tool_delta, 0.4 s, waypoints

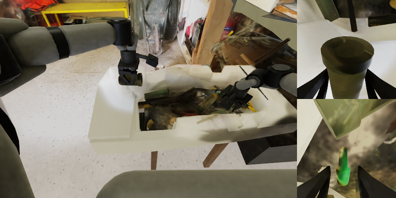R 374 522 445, 0 100 0, -65 0 76, 37. L -75 382 482, -1 100 -1, -7 -2 -100, 51. Base. Camera 352, 0 72 69, 100 0 0

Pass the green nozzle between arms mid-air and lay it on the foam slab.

R501500501500500500501 L446466507501501471494 B500500500
